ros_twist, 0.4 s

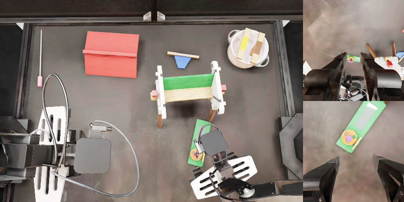R -41 -147 82, 24 10 -97, 39 -92 1, 55. L -2 140 243, 0 -30 -95, 100 0 0, 21. Camera 4 -1 705, 20 1 -98, -1 -100 -1

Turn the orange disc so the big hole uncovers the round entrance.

right_twist: {linear: {x: 0.004, y: 0.004, z: -0.024}, angular: {x: 0.01, y: 0.01, z: 0.21}}
right_gripper: {position: 0.056}
left_twist: {linear: {x: 0.000, y: 0.000, z: 0.000}, angular: {x: 0.00, y: 0.00, z: 0.00}}
left_gripper: {position: 0.022}
